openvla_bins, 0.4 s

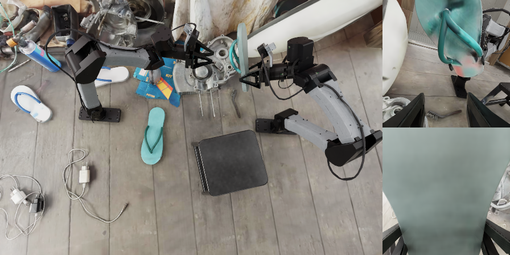R 205 -200 698, -89 -2 45, 38 -56 74, 78. L 72 -278 718, 98 17 -5, -17 84 -51, 49. Camera 890, 0 -19 -98

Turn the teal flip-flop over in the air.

128 129 135 131 127 127 99 135 130 128 128 129 128 126
